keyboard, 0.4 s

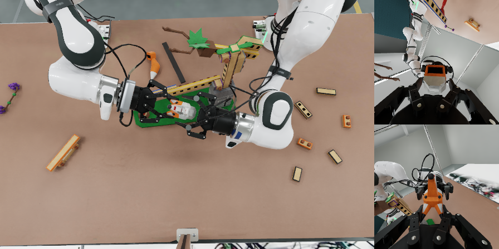R -57 654 296, 93 36 -11, -26 37 -89, 56. L -37 630 280, -96 -15 23, -27 38 -89, 79. Camera 1046, -2 94 34, 100 2 0

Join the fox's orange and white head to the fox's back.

R> x40 L> x1
